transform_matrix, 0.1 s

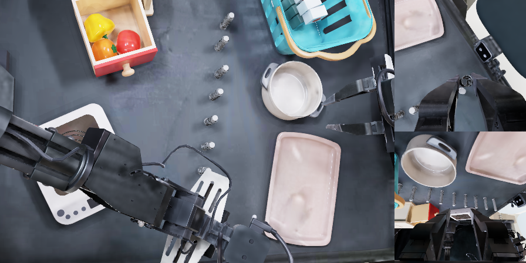R -34 -165 148, -7 65 -76, -99 -11 0, 33. L -227 38 124, -32 -57 -75, -88 47 2, 13. Camera -120 202 715, 10 -22 -97, -3 -97 22
right matrix: 0.086 -0.994 -0.070 -0.034 -0.756 -0.111 0.646 -0.165 -0.649 -0.003 -0.760 0.148; gripper: 0.033
left matrix: -0.347 -0.881 -0.323 -0.227 -0.668 0.473 -0.575 0.038 0.659 0.016 -0.752 0.124; gripper: 0.013

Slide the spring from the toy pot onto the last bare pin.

right matrix: 0.087 -0.994 -0.071 -0.034 -0.756 -0.113 0.645 -0.165 -0.649 -0.002 -0.761 0.148; gripper: 0.034
left matrix: -0.325 -0.879 -0.349 -0.221 -0.679 0.473 -0.561 0.049 0.658 0.055 -0.751 0.117; gripper: 0.000
